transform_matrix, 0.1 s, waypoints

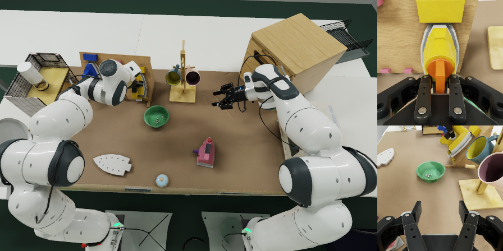R 584 -138 206, 10 86 -50, 99 -12 0, 64. L 693 285 155, 47 -3 -88, -6 -100 0, 25. Camera -28 -24 1046, 48 1 -88, 3 -100 1
right matrix: 0.061 0.993 0.099 0.584 0.499 -0.116 0.859 -0.138 0.864 -0.003 -0.503 0.206; gripper: 0.064
left matrix: 0.879 -0.057 0.474 0.693 -0.048 -0.998 -0.030 0.285 0.474 0.004 -0.880 0.155; gripper: 0.025

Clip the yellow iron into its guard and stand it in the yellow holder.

right matrix: 0.060 0.993 0.099 0.583 0.494 -0.116 0.862 -0.138 0.867 -0.003 -0.498 0.205
left matrix: 0.860 -0.059 0.506 0.695 -0.052 -0.998 -0.028 0.286 0.507 -0.002 -0.862 0.151; gripper: 0.000
